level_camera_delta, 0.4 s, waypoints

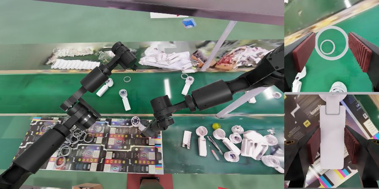R -2 764 205, -21 96 19, 65 -1 76, 36. L -108 649 627, 2 86 51, 92 19 -36, 55. Camera 810, -2 85 52, 100 3 0

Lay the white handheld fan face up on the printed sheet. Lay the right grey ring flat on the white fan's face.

R502508456499490500489 L500500500500500500492
